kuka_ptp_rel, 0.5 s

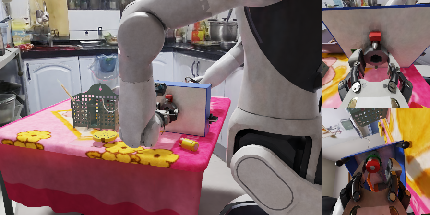R joints -33 -49 -18 -60 87 -28 54, 442 -72 83, 18 98 -11, -26 -6 -96, 58. L joints 25 -69 53 -67 21 -7 68, 372 11 89, 19 -98 0, -98 -19 1, 61. Camera -159 890 395, 52 -81 -28, -84 -54 0

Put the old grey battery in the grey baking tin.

R: PTP_REL {A1 -0.15, A2 0.33, A3 0.30, A4 1.53, A5 0.68, A6 -0.02, A7 2.05}
R: GRIP(57.9)
L: PTP_REL {A1 0.04, A2 -0.08, A3 -0.08, A4 0.28, A5 0.14, A6 -0.29, A7 0.19}
L: GRIP(20.3)
